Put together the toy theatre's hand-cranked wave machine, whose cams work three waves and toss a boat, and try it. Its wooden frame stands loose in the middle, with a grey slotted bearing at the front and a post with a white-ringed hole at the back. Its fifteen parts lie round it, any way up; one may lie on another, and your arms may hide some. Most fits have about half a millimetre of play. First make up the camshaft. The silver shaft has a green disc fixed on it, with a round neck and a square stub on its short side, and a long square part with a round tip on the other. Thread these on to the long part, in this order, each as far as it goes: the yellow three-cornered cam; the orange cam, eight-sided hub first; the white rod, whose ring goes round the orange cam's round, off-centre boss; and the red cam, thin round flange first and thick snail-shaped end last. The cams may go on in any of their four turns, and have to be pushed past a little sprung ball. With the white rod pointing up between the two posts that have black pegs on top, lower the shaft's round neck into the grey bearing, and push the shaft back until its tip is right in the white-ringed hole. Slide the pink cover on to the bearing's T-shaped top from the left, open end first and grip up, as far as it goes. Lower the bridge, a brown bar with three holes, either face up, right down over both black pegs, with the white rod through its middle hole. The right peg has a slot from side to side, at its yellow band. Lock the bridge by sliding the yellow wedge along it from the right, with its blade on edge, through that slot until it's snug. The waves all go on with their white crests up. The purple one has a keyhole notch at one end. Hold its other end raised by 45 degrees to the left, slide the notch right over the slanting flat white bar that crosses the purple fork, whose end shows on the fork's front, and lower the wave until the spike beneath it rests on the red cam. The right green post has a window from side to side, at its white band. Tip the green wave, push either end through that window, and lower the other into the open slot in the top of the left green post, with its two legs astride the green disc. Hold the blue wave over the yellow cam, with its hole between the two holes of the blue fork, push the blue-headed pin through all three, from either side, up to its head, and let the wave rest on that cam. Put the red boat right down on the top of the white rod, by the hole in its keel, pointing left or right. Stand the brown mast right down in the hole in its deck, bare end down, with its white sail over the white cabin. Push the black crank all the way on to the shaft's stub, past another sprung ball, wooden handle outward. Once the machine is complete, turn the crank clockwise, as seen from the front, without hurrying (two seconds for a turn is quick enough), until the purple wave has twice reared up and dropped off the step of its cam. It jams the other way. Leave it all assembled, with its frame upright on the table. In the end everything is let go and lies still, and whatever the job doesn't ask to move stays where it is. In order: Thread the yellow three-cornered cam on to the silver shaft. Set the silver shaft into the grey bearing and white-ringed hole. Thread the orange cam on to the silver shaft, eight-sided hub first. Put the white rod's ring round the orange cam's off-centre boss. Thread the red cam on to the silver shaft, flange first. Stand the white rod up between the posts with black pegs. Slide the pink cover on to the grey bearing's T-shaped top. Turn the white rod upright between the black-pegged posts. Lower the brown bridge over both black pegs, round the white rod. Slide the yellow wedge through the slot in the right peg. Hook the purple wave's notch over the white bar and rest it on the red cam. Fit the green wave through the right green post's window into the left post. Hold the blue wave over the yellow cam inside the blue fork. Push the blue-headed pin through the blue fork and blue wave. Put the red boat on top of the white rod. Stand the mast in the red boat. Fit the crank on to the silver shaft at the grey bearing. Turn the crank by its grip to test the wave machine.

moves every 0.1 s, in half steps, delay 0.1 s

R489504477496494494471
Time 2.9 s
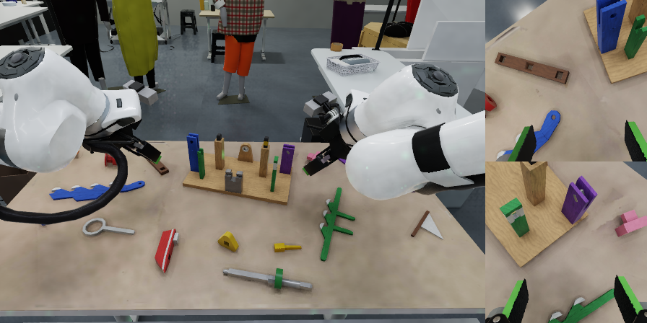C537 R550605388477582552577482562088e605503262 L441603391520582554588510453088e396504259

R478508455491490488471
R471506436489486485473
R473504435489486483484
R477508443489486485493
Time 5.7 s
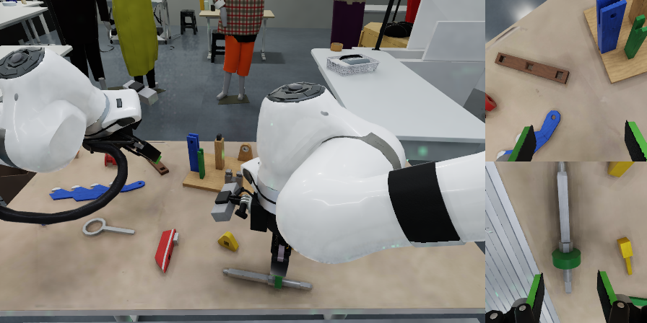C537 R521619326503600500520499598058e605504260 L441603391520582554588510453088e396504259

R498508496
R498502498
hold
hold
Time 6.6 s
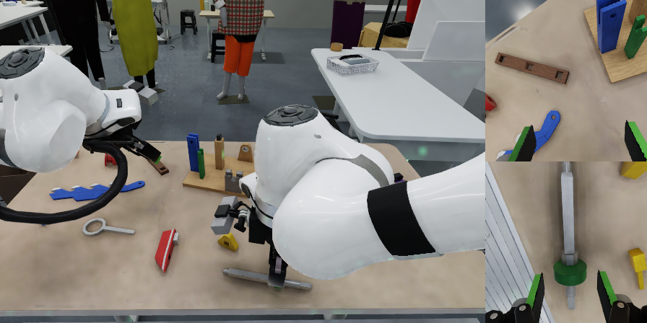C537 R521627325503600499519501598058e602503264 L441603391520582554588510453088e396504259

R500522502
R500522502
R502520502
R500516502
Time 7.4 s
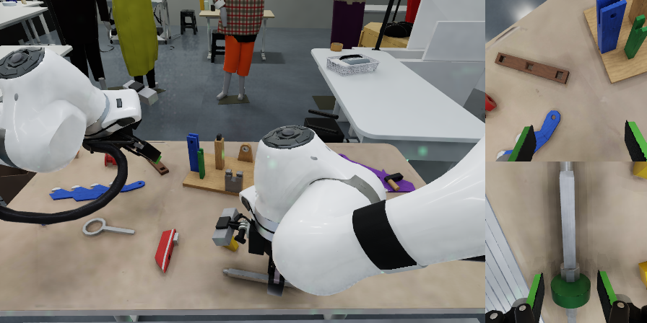C537 R521634325502600499519500598058e598503267 L441603391520582554588510453088e396504259

R502510502
R502504502
R500500502500500498460
R500500502500500498460
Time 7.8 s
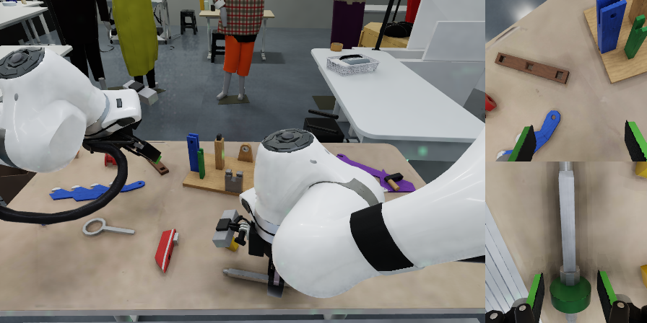C537 R521635325502600499519500598056e597503268 L441603391520582554588510453088e396504259

R500500502500500498460
R500500502500500500460
R502502500500500500460
R500502500500500500460
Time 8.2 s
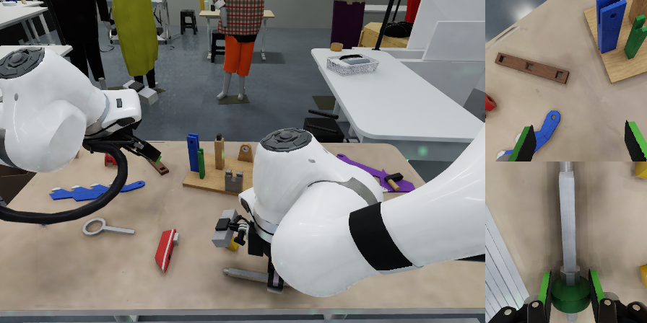C537 R521635325503600499519500598040e597503268 L441603391520582554588510453088e396504259

R500502500500500500460
hold
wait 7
L515504489490490491460
L527508475481480481460
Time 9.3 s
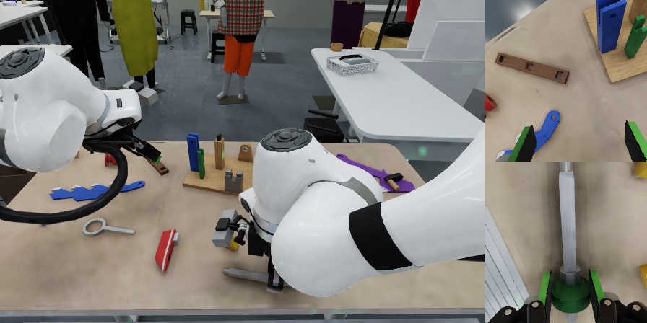C537 R521635325503600499519500598040e597503268 L441603391520582553589508455086e396504259

L540508470477478477460
L535506472479478479460
L531506472477476481468
L536506470477476481477
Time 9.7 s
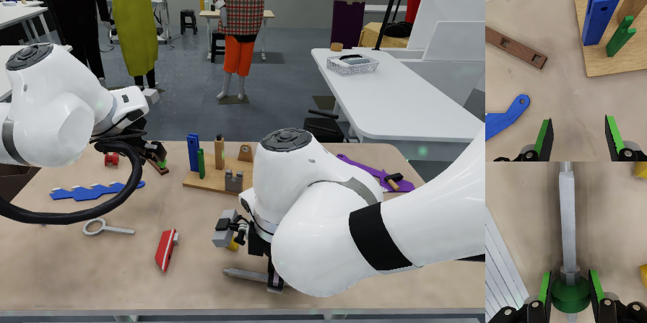C537 R521635325503600499519500598040e597503268 L447605385524587543595488471051e396504259

L538506470477476481486
L536508470477476483500
L533508472475474485500
L535506474475474485500
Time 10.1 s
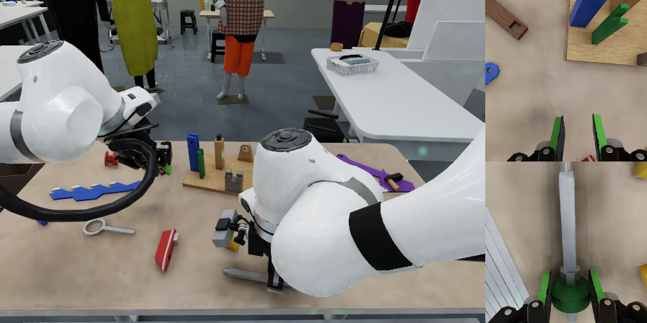C537 R521635325503600499519500598040e597503268 L454607379529590533596472492032e396504259

L535508474475476487500
L535508474475476487500
L537508474475474487500
L537508472475474489500
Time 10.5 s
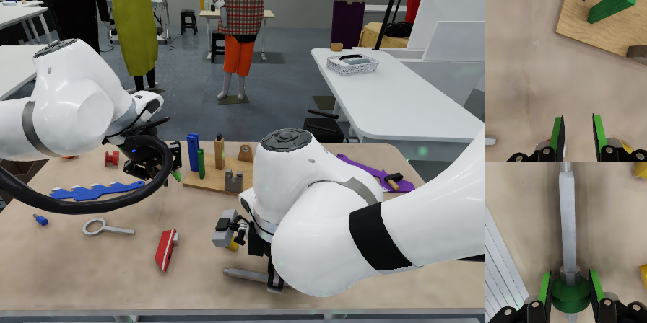C537 R521635325503600499519500598040e597503268 L461609373533592522592464517032e397504260

L535508472472474491500
L535506474472474491500
L535508474472474491500
L537510472472474493500
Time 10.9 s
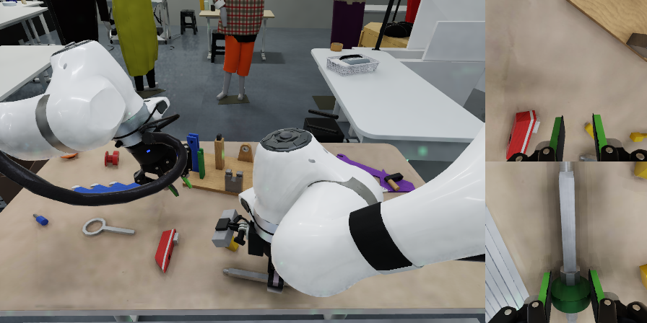C537 R521635325503600499519500598040e597503268 L468610367536593510583463542032e399504263

L537508472472474495500
L535506474472474495500
L535508472472474495500
L535508472472474497500
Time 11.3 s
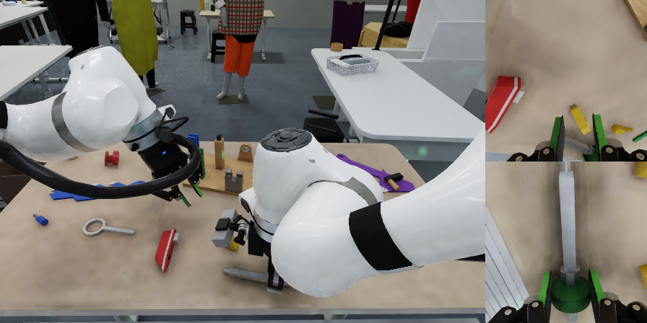C537 R521635325503600499519500598040e597503268 L475613361539592498571471564032e401503266

L537506472472476499500
L535506474472476499500
L533508476472476499500
L529510479476480501500
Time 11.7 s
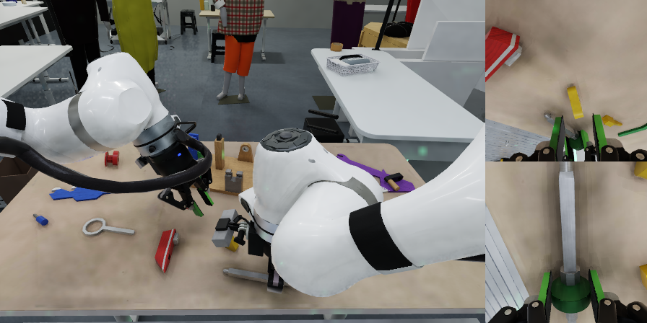C537 R521635325503600499519500598040e597503268 L482614355542590487557485581032e403504269

L523506485482484501500
L516508491490490499500
L512510493494496500500
L510514495
